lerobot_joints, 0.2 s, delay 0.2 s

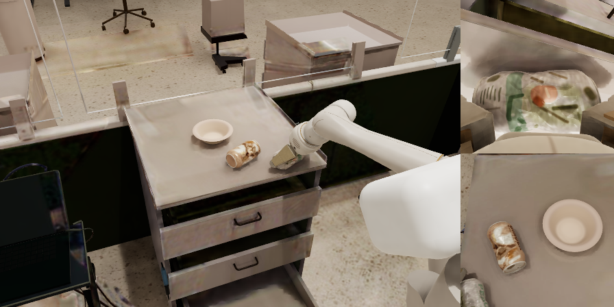R joints -5 28 34 59 -20 60 -170, 725 -135 797, 52 15 -84, -28 96 0, 149. Camera -124 418 1554, 74 -30 -60, -38 -93 0
{"j1.pos": -5.0, "j2.pos": 28.4, "j3.pos": 34.0, "j4.pos": 59.0, "j5.pos": -20.3, "j6.pos": 59.8, "j7.pos": -170.0, "grip.pos": 91}

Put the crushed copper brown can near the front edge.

{"j1.pos": -0.1, "j2.pos": 27.4, "j3.pos": 31.3, "j4.pos": 50.3, "j5.pos": -19.2, "j6.pos": 67.6, "j7.pos": -170.1, "grip.pos": 92}
